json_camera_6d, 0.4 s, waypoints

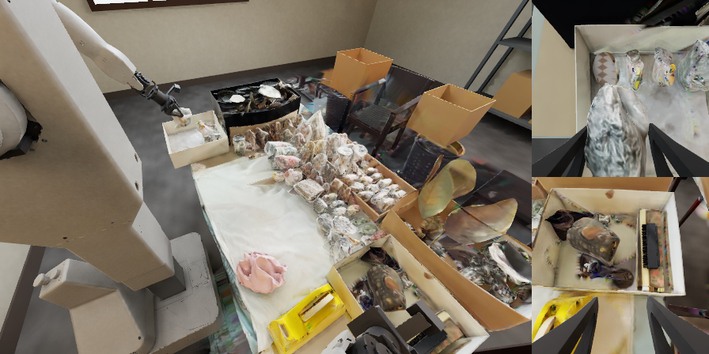R 251 317 428, 59 30 75, 46 64 -62, 49. L -446 -335 1095, 55 38 74, 39 66 -63, 59. Camera 721, 0 -69 -72
{"right": {"position": [0.251, 0.317, 0.428], "rotation": [0.662, -0.711, -0.239, 0.461, 0.637, -0.617], "gripper": 0.049}, "left": {"position": [-0.446, -0.335, 1.095], "rotation": [0.737, -0.641, -0.214, 0.394, 0.665, -0.634], "gripper": 0.059}}

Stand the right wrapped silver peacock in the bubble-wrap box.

{"right": {"position": [0.251, 0.317, 0.428], "rotation": [0.662, -0.711, -0.239, 0.461, 0.637, -0.617], "gripper": 0.049}, "left": {"position": [-0.447, -0.298, 1.122], "rotation": [0.745, -0.636, -0.198, 0.391, 0.658, -0.643], "gripper": 0.049}}
